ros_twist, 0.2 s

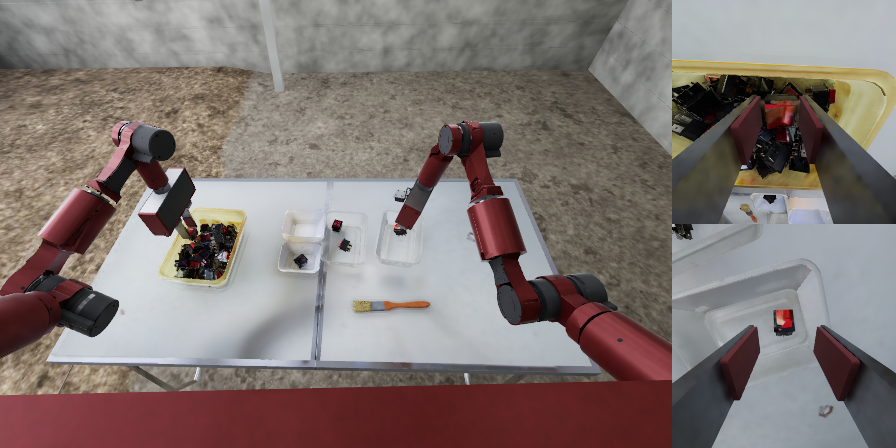R 639 -184 86, 15 12 -98, 86 -50 8, 46. L 619 397 84, -5 -4 -100, 99 -10 -4, 30. Base. Head 0 50. Camera 95 -3 748, 62 1 -78, -2 -100 -2

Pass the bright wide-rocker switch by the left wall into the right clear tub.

right_twist: {linear: {x: 0.000, y: 0.000, z: 0.000}, angular: {x: 0.00, y: 0.00, z: 0.00}}
right_gripper: {position: 0.046}
left_twist: {linear: {x: -0.012, y: -0.030, z: 0.162}, angular: {x: -0.18, y: 0.03, z: -0.08}}
left_gripper: {position: 0.018}
cmd_vel: {linear: {x: 0.000, y: 0.000}, angular: {z: 0.00}}
head: {pan: 0.00, tilt: 0.00}
